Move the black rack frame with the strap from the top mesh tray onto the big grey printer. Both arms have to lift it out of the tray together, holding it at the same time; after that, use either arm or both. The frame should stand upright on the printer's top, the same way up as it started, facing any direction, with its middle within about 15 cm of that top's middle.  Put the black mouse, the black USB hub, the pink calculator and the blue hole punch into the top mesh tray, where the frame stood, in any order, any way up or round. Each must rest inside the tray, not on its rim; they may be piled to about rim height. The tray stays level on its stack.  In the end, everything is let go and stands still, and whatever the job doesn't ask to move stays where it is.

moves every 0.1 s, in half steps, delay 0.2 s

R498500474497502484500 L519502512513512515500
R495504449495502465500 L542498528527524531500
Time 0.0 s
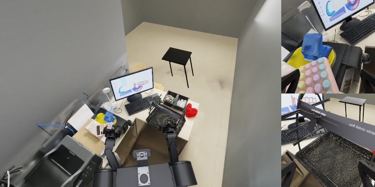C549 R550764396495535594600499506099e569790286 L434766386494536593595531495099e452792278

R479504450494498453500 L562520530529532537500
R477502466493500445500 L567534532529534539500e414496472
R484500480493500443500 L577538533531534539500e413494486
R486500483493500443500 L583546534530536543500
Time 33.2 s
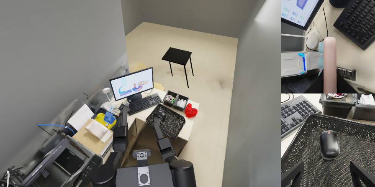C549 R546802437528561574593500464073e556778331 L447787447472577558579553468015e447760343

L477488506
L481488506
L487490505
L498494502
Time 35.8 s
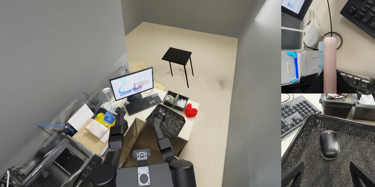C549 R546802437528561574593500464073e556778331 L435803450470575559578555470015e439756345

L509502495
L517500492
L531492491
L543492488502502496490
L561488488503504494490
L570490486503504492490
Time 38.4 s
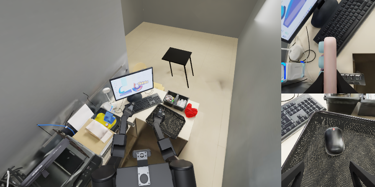C549 R539799432513565575595514472069e559780326 L468781435511570570585531457015e442772329

R498456417505484555492 L520452415551526473490e455554397
R493456423505484559495 L518460395556522483490e451554379
R501466426501486556492 L524472370560522498490
R506476430499486554495 L529472362562516504490
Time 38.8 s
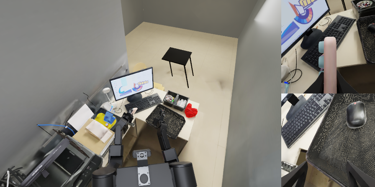C549 R531793414471562573583554487059e564787309 L473774420539538584581529449015e436782309

R506478438499484554493 L531470356564512508490
R508484440497486554495 L525472358563508514490
R509490445497486554494 L530480370559512518490
R503492444495486556500 L535488385556514523490
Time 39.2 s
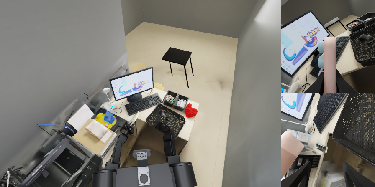C549 R528786402437543565555584497049e564790298 L476772393544501590573557463015e428789282

R505500450493486554500 L540502417549516531490
R504502456493486554500 L544506442545516534490
R507516465490490543500 L548518478536516542490
R507522470489492535500e507502472 L550538501528516549490
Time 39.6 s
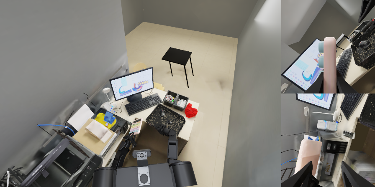C549 R525779392416511553516599504046e562791290 L484771375556479580553584485015e423788268

R508522481492496519500e522498478 L551540531521518550490
R509534491492500499500 L547532553519514552490
R507526495494502497500 L543520556516512544490
R503520492 L540518550507510533490
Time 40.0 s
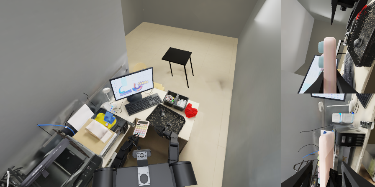C549 R526779389413498550499600503046e562791288 L494780378571492570515599497015e419786277

R503520492e519498490 L521512530504506518490
R503520492494500497500e519498490 L509496513
R503520492494498495500 L502496502
R504508498 L502494500
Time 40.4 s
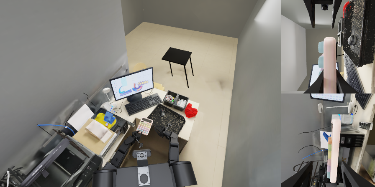C549 R526780389413499550500600501046e563791287 L499783384575501567499600500015e418785289

R504502500 L502494500
L504494500
L502494500
L502494500
L502496500
L502496500
L502496500
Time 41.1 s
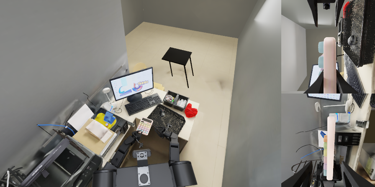C549 R526781388413500550501600500046e563791287 L499783384575500566500600500015e418785289

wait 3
R466502515
R435506530
R414504534502496504500
R414492536503496506500
R441494531
R456496522e497498528
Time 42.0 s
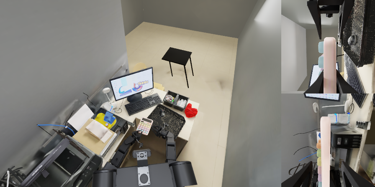C549 R516783393414501551500600499046e560791290 L499783384575500566500600500015e418785289

R473494514e506498521
R482492504
R497490508
R495490508
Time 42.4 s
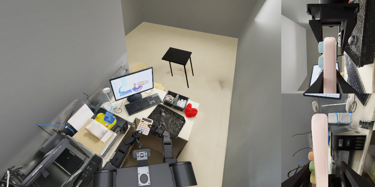C549 R510784395414500551499600499046e558791293 L499783384575500566500600500015e418785289

R495490508504498500460
R495490508502498500460
R495492508502500500469
R498496504502500498485
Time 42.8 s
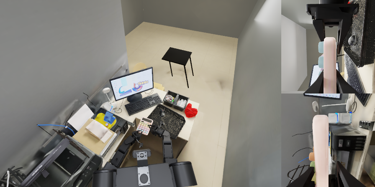C549 R510783396414499550499600500016e558791293 L499783384575501567500600500015e418785289

R498498502500500500485
R498498502500500500485
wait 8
L502500500500500500529
L502500500500500500529
L500502500500498500524
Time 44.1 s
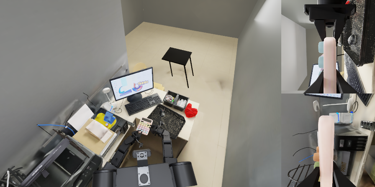C549 R510783396413499550499600500015e558791294 L499783384575500566500600500019e418785289

L498512504496498502506
R498496500 L498512502
L498510502
L498506502
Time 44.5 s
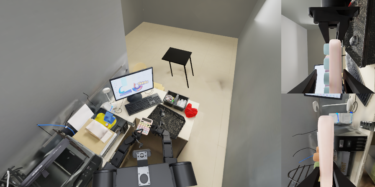C549 R510783396414500550499600499015e558791294 L499782384575499566500600501042e418785289

L500506502
L500504500
R543510516495508510490 L483504488500486500500
R585520532490516519490 L464504473500476500500
R621534543476536524490 L460500456500472500500
R627538540465548527490 L458498456500468500500
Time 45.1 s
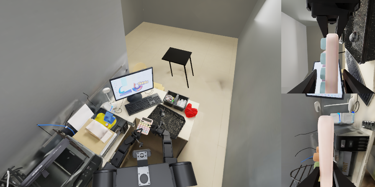C549 R515783398415495553492600498015e558791294 L496782383569499572500600501042e418785286

R603522512462548523490 L472490475502482500500
R585512492458548518490e476506454 L489488489
R577490475463548511490e476506452 L492494499
R581480475464546503490 L492494499
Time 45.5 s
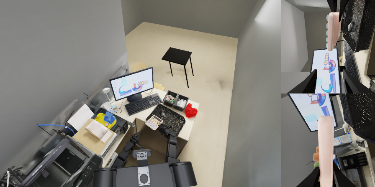C549 R536792405439505579473592473015e556792291 L492783377559500581500600499042e419786276

R579476489466546497490 L492494499
R580482503467548491490 L494494499
R577486531468544481490 L494498499
R576486549470540475490e498488586 L496500500
